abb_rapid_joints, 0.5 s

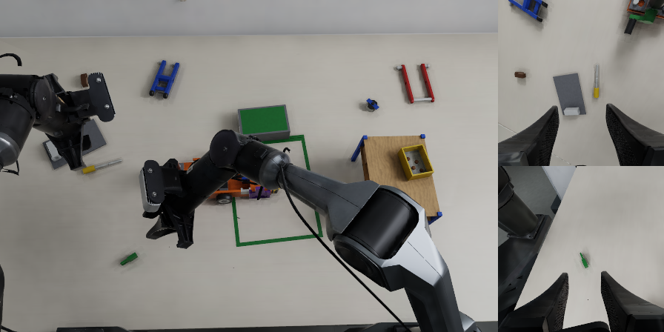R joints 48 127 -93 58 56 -84, 218 171 119, -32 69 -65, 95 25 -20, 37. L joints 0 99 -74 2 57 70, 378 302 179, 30 4 -95, -90 -31 -30, 54. Camera 3 3 850, 41 -1 -91, -2 -100 0
T_ROB_R: MoveAbsJ [47.8,127.3,-93.3,58.4,55.5,-84.2], vmax, fine, tool0;
T_ROB_R: g_MoveTo 36.8;
T_ROB_L: MoveAbsJ [-0.3,98.5,-74.0,2.5,56.8,69.5], vmax, fine, tool0;
T_ROB_L: g_MoveTo 53.5;

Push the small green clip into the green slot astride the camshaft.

T_ROB_R: MoveAbsJ [50.3,137.8,-101.1,58.2,56.9,-100.7], vmax, fine, tool0;
T_ROB_R: g_MoveTo 35.4;
T_ROB_L: g_MoveTo 53.4;
